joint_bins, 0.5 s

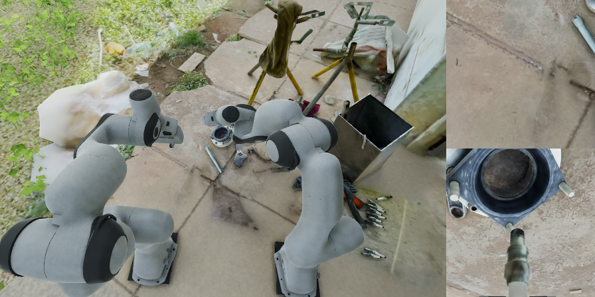R joints 22 37 5 -102 -68 174 -65, 626 85 180, 59 23 -77, -37 93 0, 13. L joints -1 -38 0 -158 -1 120 44, 333 299 324, 1 -1 -100, 2 -100 1, 78. Camera -196 8 1134, 55 3 -83, 8 -100 1

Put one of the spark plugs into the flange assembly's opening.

141 143 109 136 108 142 152 20 128 128 128 128 128 128 128 255
